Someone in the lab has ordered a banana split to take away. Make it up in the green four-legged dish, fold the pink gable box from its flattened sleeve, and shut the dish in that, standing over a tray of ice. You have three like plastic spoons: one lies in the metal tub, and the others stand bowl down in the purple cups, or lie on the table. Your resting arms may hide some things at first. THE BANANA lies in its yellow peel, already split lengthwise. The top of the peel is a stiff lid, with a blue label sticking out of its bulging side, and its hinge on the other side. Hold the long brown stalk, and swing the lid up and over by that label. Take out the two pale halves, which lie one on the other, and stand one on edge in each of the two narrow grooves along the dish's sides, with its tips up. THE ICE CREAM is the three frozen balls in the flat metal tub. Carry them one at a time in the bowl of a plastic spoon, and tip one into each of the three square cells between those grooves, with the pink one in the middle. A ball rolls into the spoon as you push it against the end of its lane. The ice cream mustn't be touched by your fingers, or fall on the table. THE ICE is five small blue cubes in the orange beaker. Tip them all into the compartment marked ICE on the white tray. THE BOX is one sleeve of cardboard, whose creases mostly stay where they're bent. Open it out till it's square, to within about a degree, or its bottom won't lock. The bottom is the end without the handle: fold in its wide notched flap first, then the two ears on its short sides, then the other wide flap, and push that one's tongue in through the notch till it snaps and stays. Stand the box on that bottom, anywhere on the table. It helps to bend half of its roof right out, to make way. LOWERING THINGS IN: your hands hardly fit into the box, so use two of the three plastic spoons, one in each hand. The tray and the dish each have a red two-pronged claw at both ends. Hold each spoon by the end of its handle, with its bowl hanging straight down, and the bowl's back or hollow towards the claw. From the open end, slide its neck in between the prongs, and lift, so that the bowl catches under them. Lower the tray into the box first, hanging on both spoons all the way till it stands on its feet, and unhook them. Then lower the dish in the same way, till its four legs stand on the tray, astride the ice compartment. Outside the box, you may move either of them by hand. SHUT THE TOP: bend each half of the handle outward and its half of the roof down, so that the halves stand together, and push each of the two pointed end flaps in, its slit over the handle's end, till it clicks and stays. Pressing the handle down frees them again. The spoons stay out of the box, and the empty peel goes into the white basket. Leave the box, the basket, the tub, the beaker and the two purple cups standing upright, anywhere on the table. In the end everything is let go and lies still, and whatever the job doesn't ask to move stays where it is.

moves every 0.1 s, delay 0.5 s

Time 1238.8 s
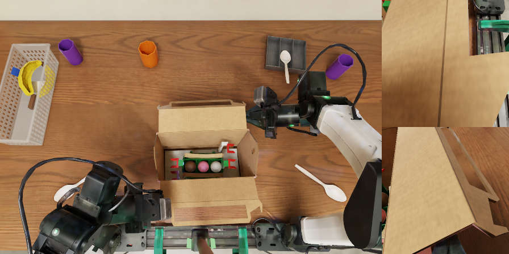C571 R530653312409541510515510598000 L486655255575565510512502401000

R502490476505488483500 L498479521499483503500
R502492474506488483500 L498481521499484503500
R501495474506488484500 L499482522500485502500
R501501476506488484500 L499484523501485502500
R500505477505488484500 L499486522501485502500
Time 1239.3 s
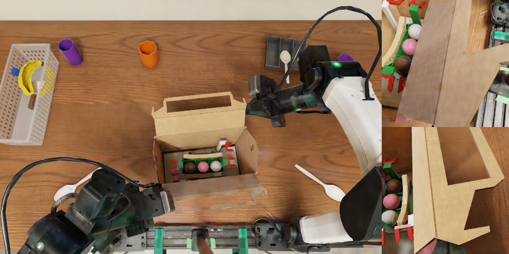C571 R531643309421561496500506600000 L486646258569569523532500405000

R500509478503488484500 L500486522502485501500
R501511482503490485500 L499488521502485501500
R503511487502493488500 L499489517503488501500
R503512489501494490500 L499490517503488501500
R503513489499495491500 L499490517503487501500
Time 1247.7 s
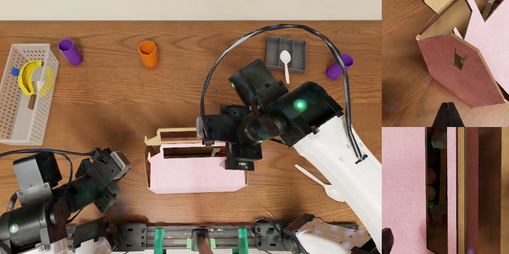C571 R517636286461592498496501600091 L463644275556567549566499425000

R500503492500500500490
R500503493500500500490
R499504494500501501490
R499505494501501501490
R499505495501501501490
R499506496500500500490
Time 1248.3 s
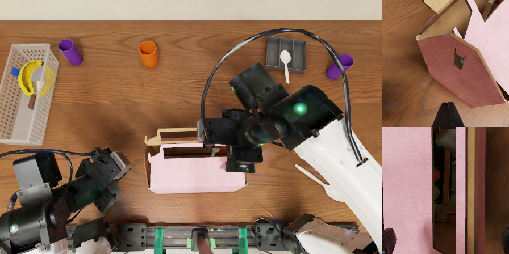C571 R517637284461592497496502600085 L463644275556567549566500425000

R499507499500500500490
R499510499499500500490
R499512499499500500490
R499513499499500500490
R499514499499500500490
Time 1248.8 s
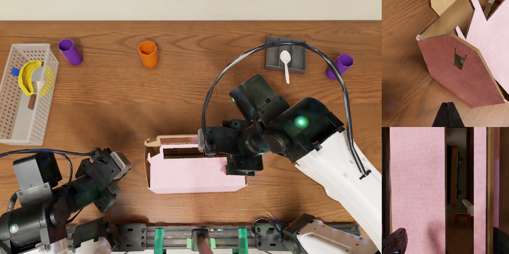C571 R517639281461592498496501600067 L463644275556567549566500425000

R499513499499500499490
R499512499498500499490
R499512499498500499490
R500513500498500499490
R500510500498500499490
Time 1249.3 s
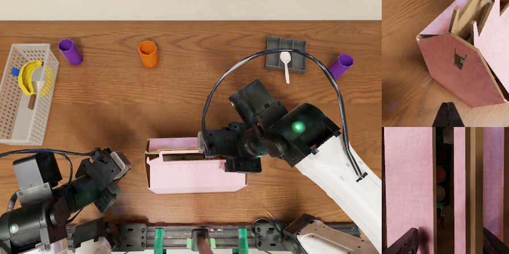C571 R517642281460592499496500600046 L463644275556567549566500425000

R500509500498500499490
R499508500499500500490
R499507500499500500490
R499505500499500500490
R499504500499500500492
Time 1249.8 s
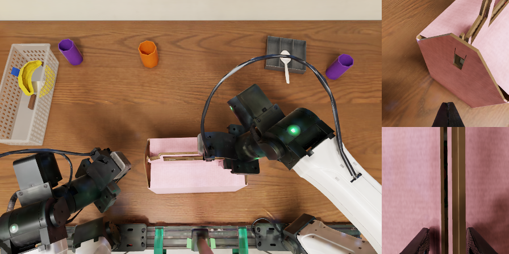C571 R517645281461592498496500600028 L463644275556567549566500425000

R499503501499500500494
R499503501
R499502501
R499502501
R499502501
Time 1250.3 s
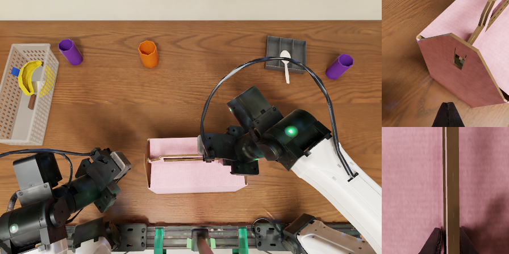C571 R517647281461592498497501600011 L463644275556567549566500425000

R499501501500500500506
hold
hold
hold
hold
hold
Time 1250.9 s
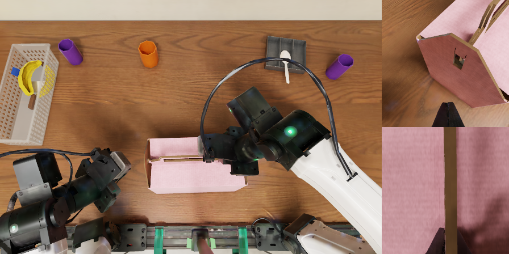C571 R517647281461592498497501600006 L463644275556567549566500425000

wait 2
L506499502
L512499503
L516499505
L516500505497496499500
L511500504496494499500
L507500503496493500500
L505499504497493500500
L505499504498495500500
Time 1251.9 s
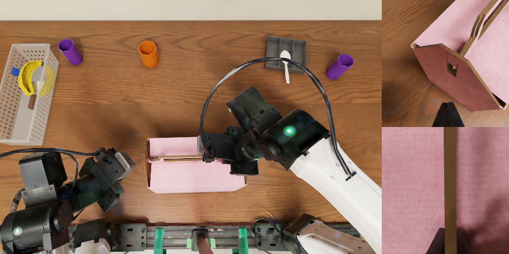C571 R517648281461592498497501600006 L466643275557566548563502423000

L505499505499495500500
L506498505500496501500
L507499504500496501500
L507500505500496500500
L503500505500496500500
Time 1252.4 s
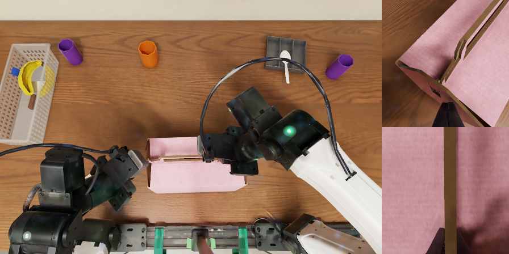C571 R517648281461592498497501600006 L472642276557567547564500423000

L503501504500496500500
L505502504
L505501504
L503501504
L503501504
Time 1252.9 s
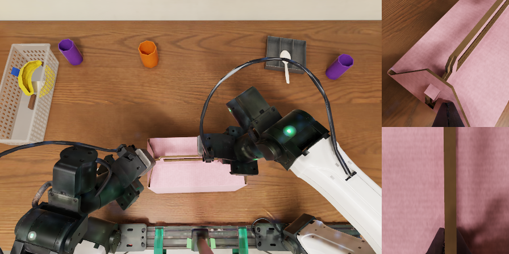C571 R517648281461592498497501600006 L475642276557567548564500424000

L502501504
L502501503
L502501503
L502501503
L502501502
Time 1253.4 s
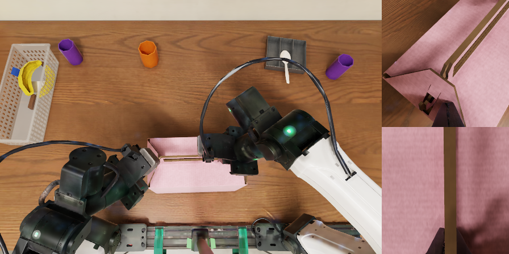C571 R517648281461592498497501600006 L477643276556568548566500425000

L502501502
L501501501
L501501501
L501502500
L501502500
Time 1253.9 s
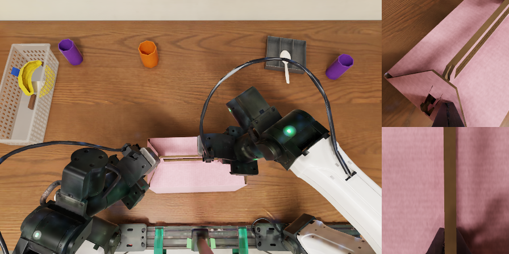C571 R517648281461592498497501600006 L477643277555567549567500426000

hold
hold
hold
hold
hold
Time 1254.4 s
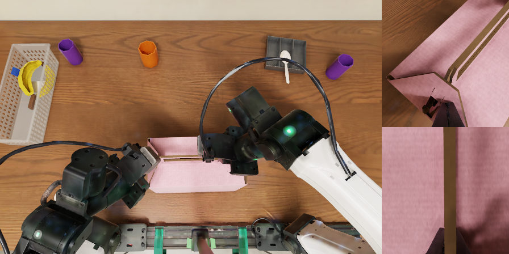C571 R517648281461592498497501600006 L477642277555567550567501426000

hold
R500500500500499500535 L499501499
R500500500500499500535 L497501499
R500500499499500500518 L497501499
L498501499
L498501499
L498501499
L498501499
L498501499
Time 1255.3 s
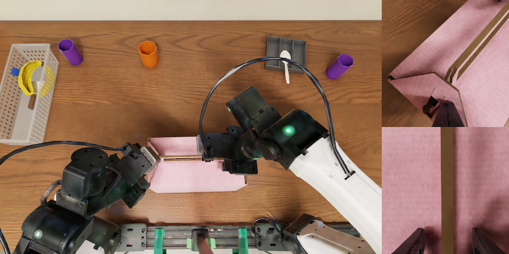C571 R517648281461592498497501600039 L477642277555567550567500426000

L498501499
L498501499
hold
hold
hold
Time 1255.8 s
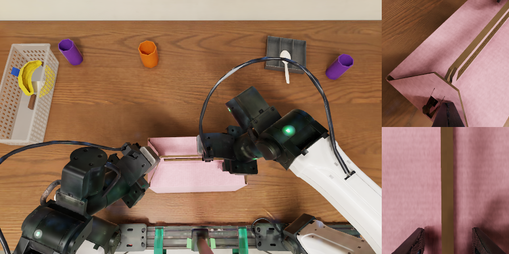C571 R517648281461592498497501600040 L477642277556566550567500425000

hold
R507484501
R513469501
R514457505503499502500
R515454508505498502500
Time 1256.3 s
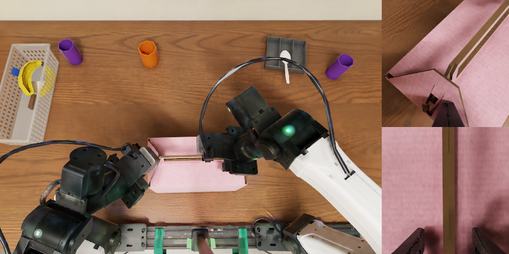C571 R517648281461592497497502600040 L477643277556567549566500425000

R525468507504498502500
R533482507504497502500
R526493505504497501500
R515492502507499508500
R510490499508504514500
R511492496507508518500
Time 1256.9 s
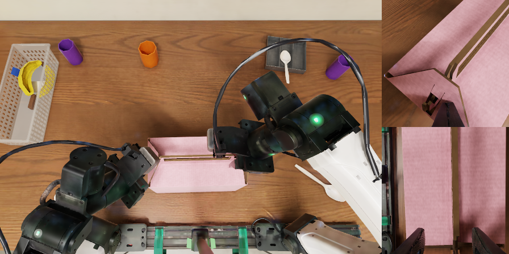C571 R524633280462592495499504600040 L477643277556567549566500425000

R510497492505509519500
R508504493503509520489
R508507492503509520489
R507511493503508520485
R506514493504508521490
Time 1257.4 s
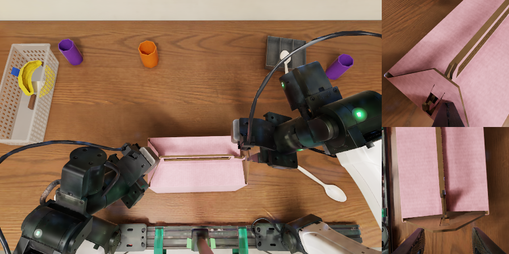C571 R533630282453588503506500600040 L477643277556567549566500425000

R505517493505508520485
R504518493504507518490
R502515493504505515500
R501513495503503513490
R501511496504502510490
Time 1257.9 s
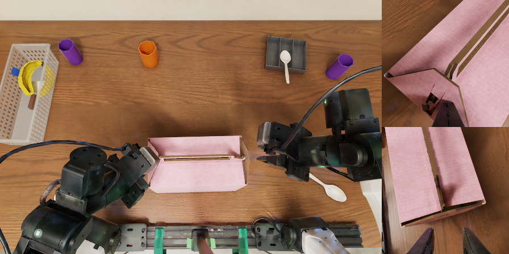C571 R538633281436575516522499597022 L477643277556567549566500425000

R501510497504502508500
R501509497504502507500
R501510497503502507500
R502511497503502506500
R502510497503502506500
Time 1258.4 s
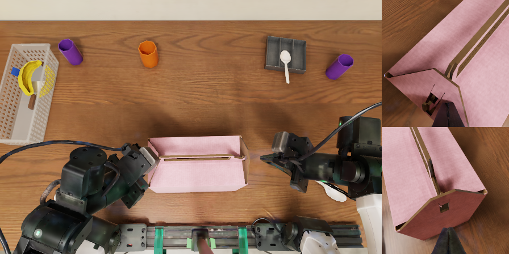C571 R540639280425561526534502594000 L477643277556567549566500425000

R501507498503501504500
R500505498503500502500
R499504498503500501500
R500505498
R500505498
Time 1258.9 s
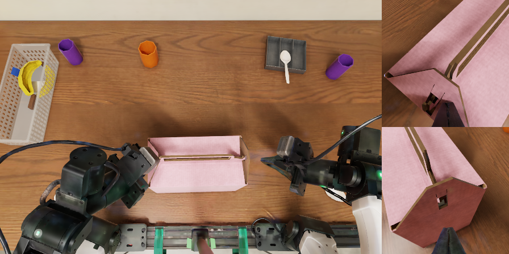C571 R541643279421554531538504592000 L477643277556567549566500425000

R500505498
R500504498
R500502499
hold
hold
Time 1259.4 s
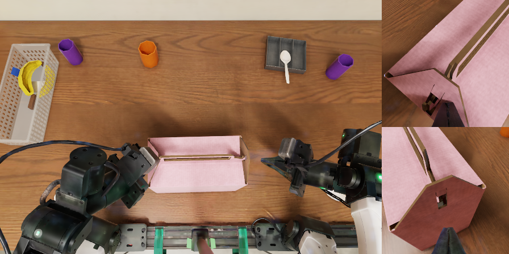C571 R541643279421552532539503592000 L477643277556567549566500425000

hold
hold
hold
hold
hold
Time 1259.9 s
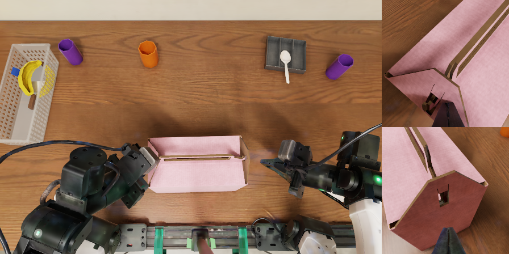C571 R541644279420551532539502592000 L477643277555567549566500425000

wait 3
R490499499
R481499498
R482500495495502501500
R489502495490505502500
R494503498489506501500
R493502499492504500500
R493502499494504499500
R492503499494504499500
R493503499494504499500
R493504500494504499500
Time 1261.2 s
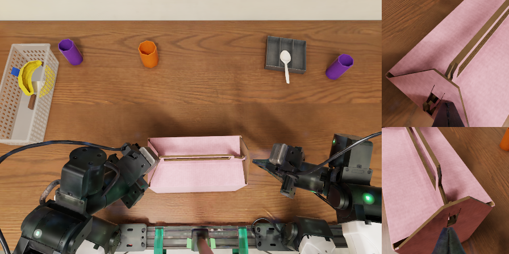C571 R535642278419548534537496593000 L477643277555567549566500425000

R493505500494504499500
R496505500495503499500
R496505500495504499500
R495505501496503498500
R496505500496503498500
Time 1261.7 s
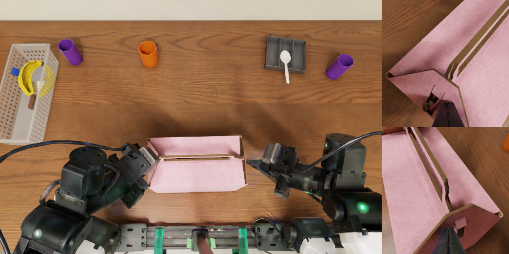C571 R531641278419548534537497593000 L477643277555567549566500425000

R497505501496503498500
R497505501497503499500
R498505501497503499500
R500504501497503499500
R500504501497503499500
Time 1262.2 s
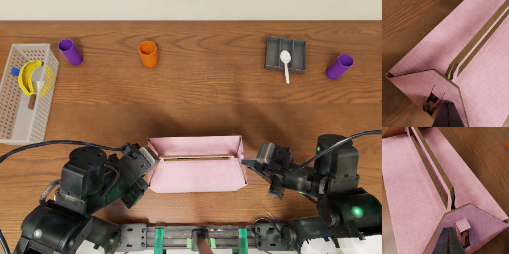C571 R529642278419549533537498593000 L477643277555567549566500425000

R500504501498502498500
R501504500498502498500
R501504500498502498500
R501504500
R501503500
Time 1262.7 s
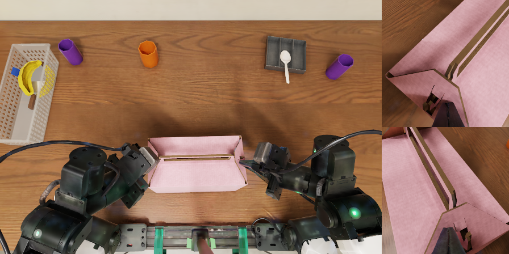C571 R528642278420549534538499592000 L477643277555567549566500425000

R501503500
R500503500
R500502500
hold
hold
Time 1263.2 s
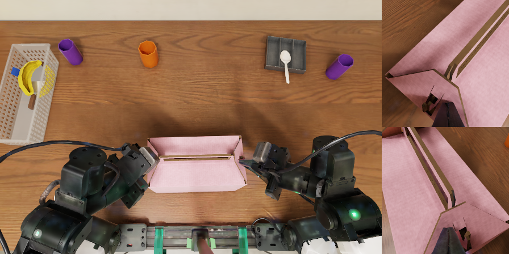C571 R528642278421550535540500592000 L477643277555567549566500425000

hold
R511497500 L492497499
R521493501 L483494498
R527484504503498501515 L480490497
R524467508512494503515 L483488496503506499500
R513465509518492504511 L493490497503509499500
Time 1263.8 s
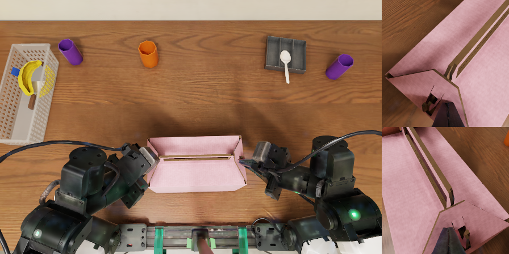C571 R528642278421550535541500591000 L477643277555567549566500425000

R511467510521491503531 L497492497503510499523
R512470508518493503531 L496494497502509499523
R514471510517494502514 L494494498503507499514
R512474511518494501500 L497494500503508499500
R507477510518495500500 L498495499503508499523
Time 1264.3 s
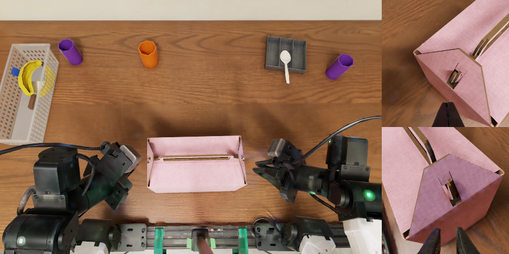C571 R538645276424558530546515587014 L467641277551569552572499431000

R503480510517497500500 L497495499502507499523
R501481508514498501500 L497496500502506499510
R501482508511499502500 L497495501503505499500
R501482508510500502500 L497496500502505499500
R501482508510500502500 L497496500502505499500
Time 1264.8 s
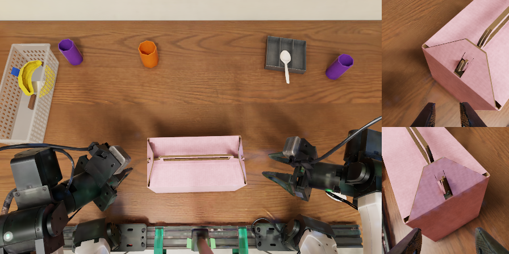C571 R543641277422555529541512590045 L463639276552569550570499429028

R500486506507500502500 L499497501502505499500
R500492504505500501500 L501498501502504499500
R500496502 L503499500501504498500
L504499500500503497500
L504499500500502497500
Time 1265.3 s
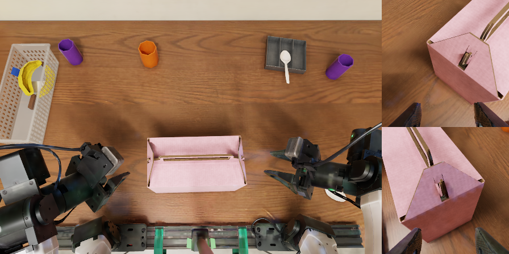C571 R544639278421553531539504592045 L460637275553569549569499427044

L503499500500502497500
L503500500
hold
hold
hold
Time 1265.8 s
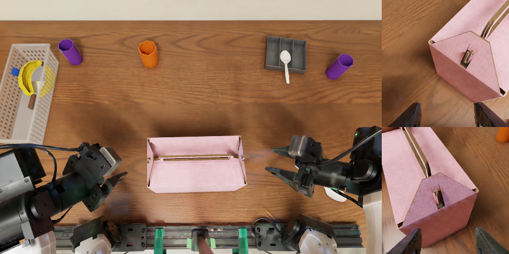C571 R544637279420551533539502592045 L459637275553569550567501426044

hold
hold
hold
hold
hold
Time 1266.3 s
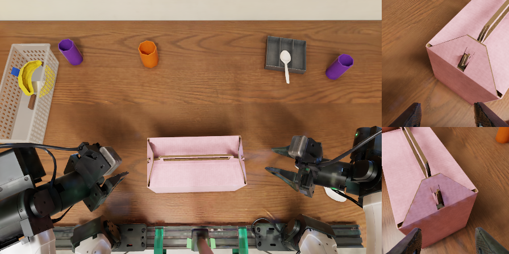C571 R544637279420551533539501592045 L460636275556567549566500425044

hold
hold
hold
hold
hold
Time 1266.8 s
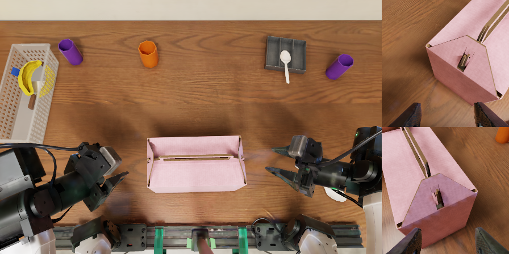C571 R544637279420551533539501592045 L460636275556567549566500425044

hold
hold
hold
hold
hold
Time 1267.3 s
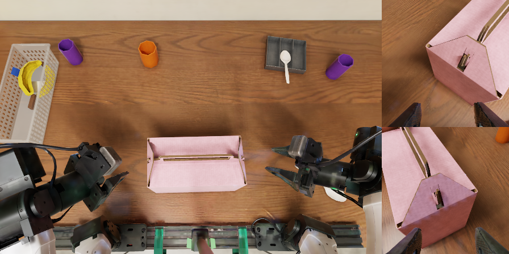C571 R544637279420551533539501592045 L460636275556567549566500425044

done
